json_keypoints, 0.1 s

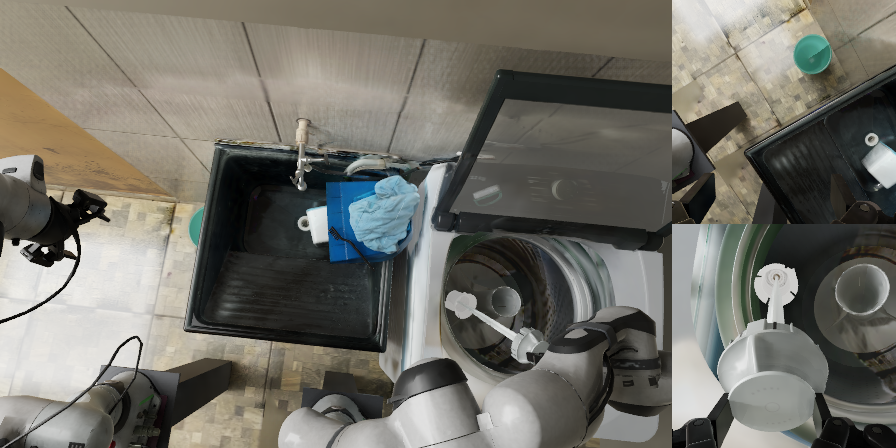R 245 -773 677, 1 36 -93, 23 -91 -35, 63. L 381 230 955, -1 -1 -100, 86 -51 -1, 88. Camera 282 -260 1749, 22 2 -98, 11 -99 0
{"right": {"points": [243.7, -815.9, 789.2, 236.0, -734.9, 691.6, 254.9, -810.6, 662.8]}, "left": {"points": [382.7, 230.8, 1075.4, 427.3, 202.1, 955.1, 335.1, 257.3, 955.7]}}

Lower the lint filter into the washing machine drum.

{"right": {"points": [240.7, -819.1, 747.2, 237.0, -758.1, 641.6, 247.3, -797.8, 627.3]}, "left": {"points": [377.1, 263.8, 1071.2, 423.1, 234.6, 951.4, 331.4, 291.7, 951.0]}}
